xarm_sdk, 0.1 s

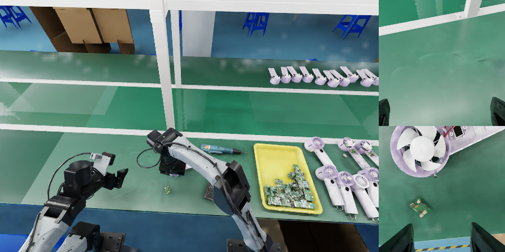R 258 19 108, -3 -4 -100, -6 -100 4, 51. L 248 260 156, 79 -21 -58, -26 -97 0, 92. Camera -57 -54 832, 63 2 -78, 5 -100 1
right.set_servo_cartesian([258.4, 19.5, 108.4, 177.8, 1.4, -3.4])
right.set_gripper_position(439)
left.set_servo_cartesian([247.9, 260.2, 156.5, 179.9, -54.4, -14.9])
left.set_gripper_position(792)

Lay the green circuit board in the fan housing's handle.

right.set_servo_cartesian([241.2, 37.2, 107.2, 179.7, 0.6, 11.0])
right.set_gripper_position(428)
left.set_servo_cartesian([247.9, 260.1, 156.5, 179.9, -54.3, -14.9])
left.set_gripper_position(799)
